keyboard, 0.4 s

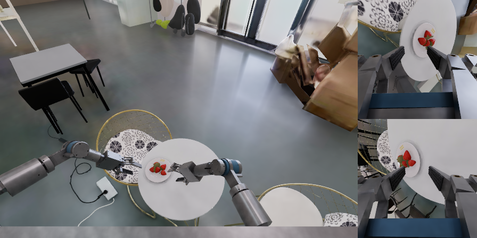R -32 846 429, -47 82 33, 66 58 -49, 59. L -238 844 461, 54 82 19, 77 -57 28, 58. Base. Camera 940, 0 71 71, 100 1 0

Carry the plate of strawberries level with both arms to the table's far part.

esc
